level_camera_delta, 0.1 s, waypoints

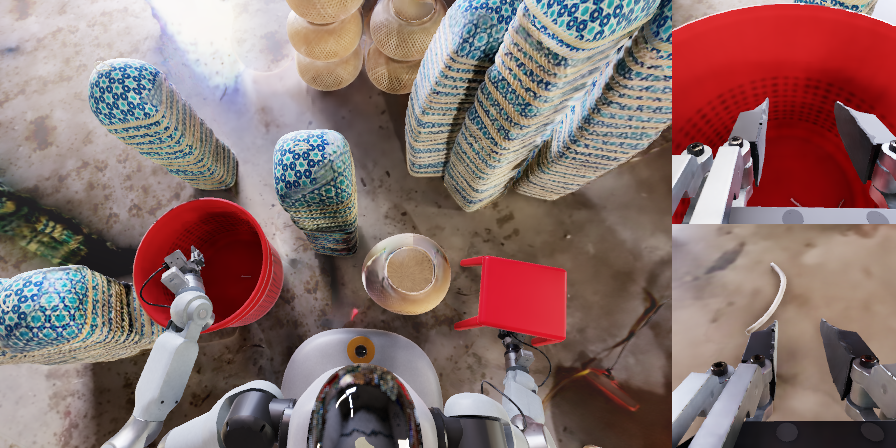R 610 1477 53, 19 54 82, 97 1 -23, 28. L -553 1043 240, -44 61 66, 83 0 55, 44. Camera 1507, -6 95 30, 100 6 0

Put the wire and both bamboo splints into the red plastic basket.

R498503504501503499499 L500499500500501500501
